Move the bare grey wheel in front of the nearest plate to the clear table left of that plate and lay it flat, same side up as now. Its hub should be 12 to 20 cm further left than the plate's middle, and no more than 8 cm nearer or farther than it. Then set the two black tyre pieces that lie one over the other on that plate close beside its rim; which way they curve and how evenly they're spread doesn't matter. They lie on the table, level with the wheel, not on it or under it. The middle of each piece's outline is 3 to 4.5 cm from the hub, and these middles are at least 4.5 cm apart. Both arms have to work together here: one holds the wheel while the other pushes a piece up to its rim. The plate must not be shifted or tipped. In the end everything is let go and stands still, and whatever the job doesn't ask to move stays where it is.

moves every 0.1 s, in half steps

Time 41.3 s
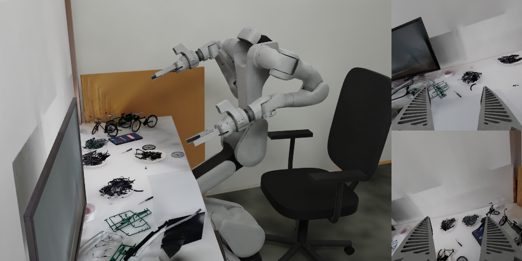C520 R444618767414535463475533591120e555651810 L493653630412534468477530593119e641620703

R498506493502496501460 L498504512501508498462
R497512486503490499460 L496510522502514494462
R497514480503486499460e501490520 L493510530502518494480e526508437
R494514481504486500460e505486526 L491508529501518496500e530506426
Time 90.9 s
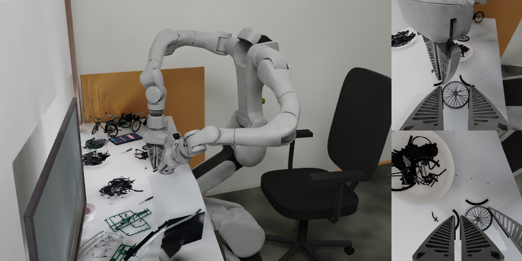C520 R455702675498600491596500470014e462580750 L466701673463564567587500549060e579622605

hold
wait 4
R500494500
R500490500
R493484502
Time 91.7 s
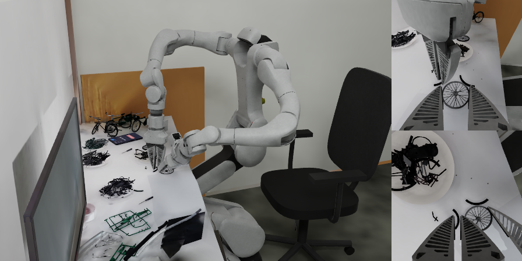C520 R455702675498600491596499470013e462580750 L466701673463564567587500549060e579622605

R485482505
R478488509
R476492508
R480500508
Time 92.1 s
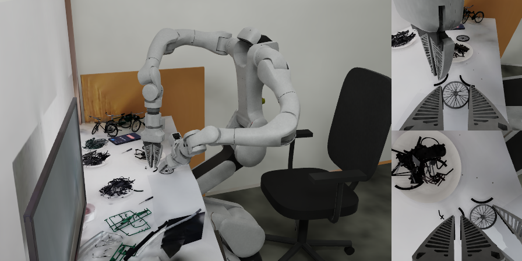C520 R451700676498600491596499471013e462579751 L466701673463564567587500549060e579622605

R485506507
R495510507
R504512508
R512508502
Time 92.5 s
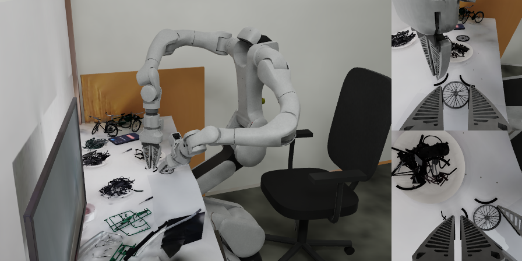C520 R450702676498600491595499470013e462580751 L466701673463564567587500549060e579622605

R515506499
R519504494
R519502494
R519500494
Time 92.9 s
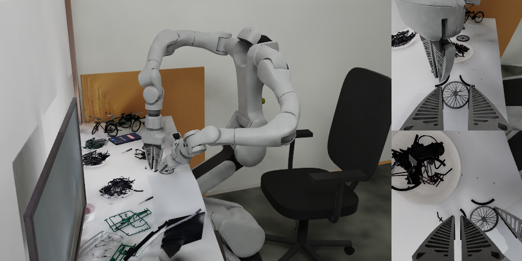C520 R452703676497600491595500470013e462580750 L466701673463564567587500549060e579622605

R521498495
R519498494
R517498496
R507494498
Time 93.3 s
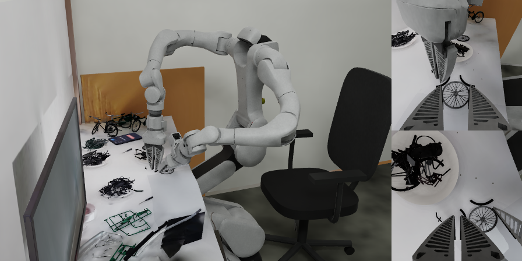C520 R453703676496600492595501470012e462580750 L466701673463564567587500549060e579622605

R497490501
R490490503
R488480504
R492470504
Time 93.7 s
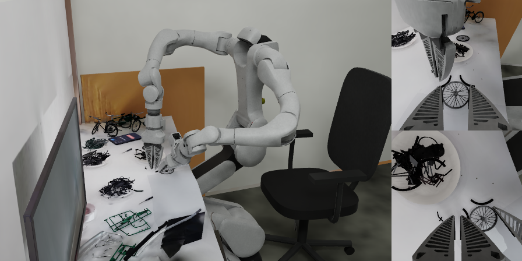C520 R452701676498600492595500470012e462579751 L466701673463564567587500549060e579622605

R496464500
R501462498
R503462499
R502460501
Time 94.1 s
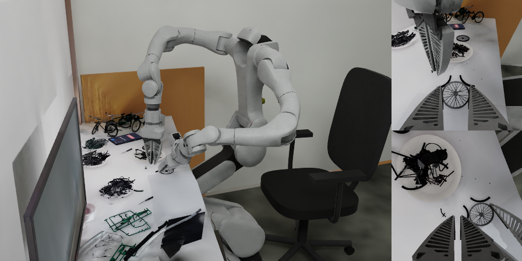C520 R451696676498600491595500470012e462576751 L466701673463564567587500549060e579622605

R500460500
R498470499
R498482499
R502490501
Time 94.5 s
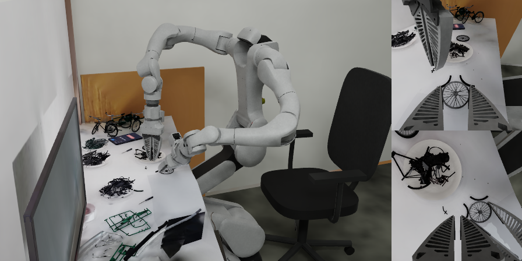C520 R451692676498600492595500470012e462573752 L466701673463564567587500549060e579622605

R503492499
R503492499
R503492499
R503492499
R503494499
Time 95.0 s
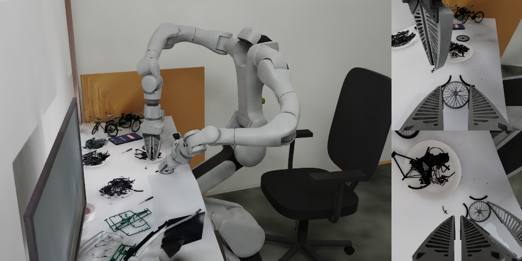C520 R451691676498600491595499470012e462573752 L466701673463564567587500549060e579622605

hold
hold
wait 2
L500500500500500500514
L500500500500500500511
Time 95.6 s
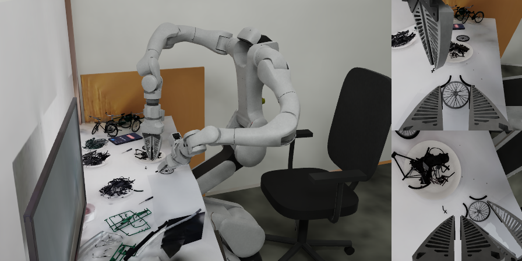C520 R451691676498600491596499470012e462573752 L466701673463564567587500549067e579622605

L500500500500500500506
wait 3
L503498499
L504494495
L505486491
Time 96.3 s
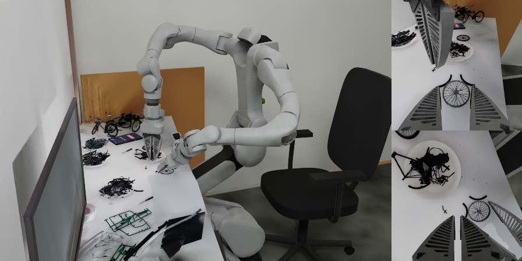C520 R451691676498600491596499470012e462573752 L466701672462564567587500549070e580622605

L507480492
L512468490
L516460487
L520454482
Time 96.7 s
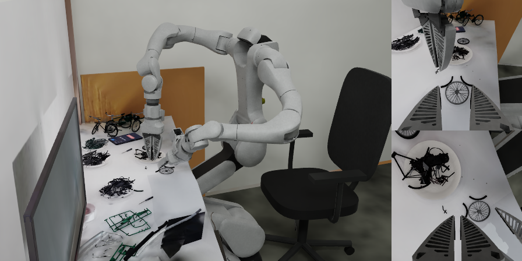C520 R451691676498600491596499470012e462573752 L467693669462564567587500549070e582618603

L521450478
L516470487
L511492500
L506498507
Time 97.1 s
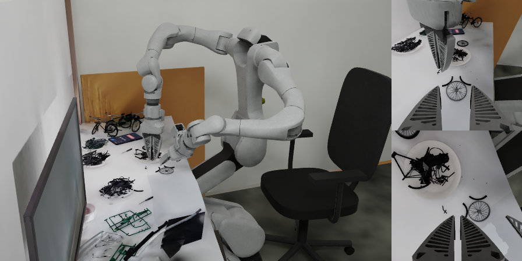C520 R451691676498600491596499470012e462573752 L469689666462565566587500549070e584614602

L502496505
L502496505
L502496505
hold
hold
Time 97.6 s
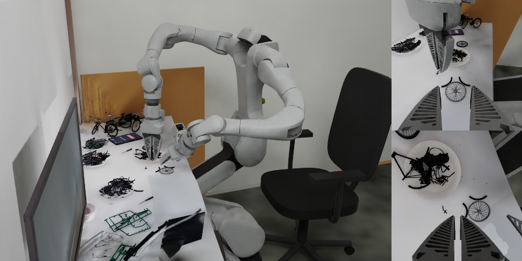C520 R451691676498600491596499470012e462573752 L469688666462564567587500549070e584614602

hold
hold
hold
hold
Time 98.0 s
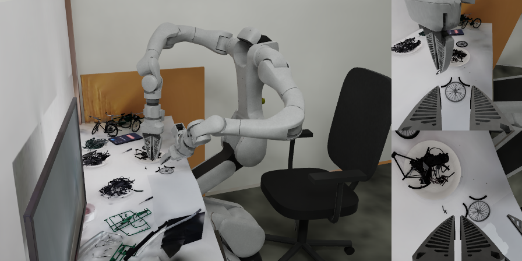C520 R451691676498600491596499470012e462573752 L469688667463564567587500549070e584614602

hold
hold
hold
hold
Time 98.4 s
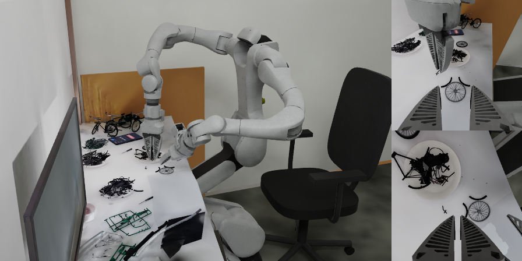C520 R451691676498600491596499470012e462573752 L469688667463564567587500549070e585614602

hold
hold
hold
hold
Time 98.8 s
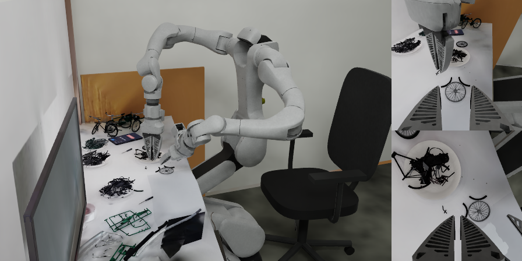C520 R451691676498600491596499470012e462573752 L469688667463564567587500549070e585614602

done
